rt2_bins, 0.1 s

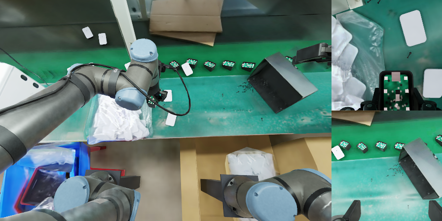R 366 -370 417, 46 -1 -89, -2 -100 0, 87. L 386 86 119, 0 0 -100, -22 -98 0, 42. Camera 75 1 765, 37 3 -93, 3 -100 -2

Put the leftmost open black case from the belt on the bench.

0 128 128 128 128 128 128 0 128 107 126 128 128 124 250
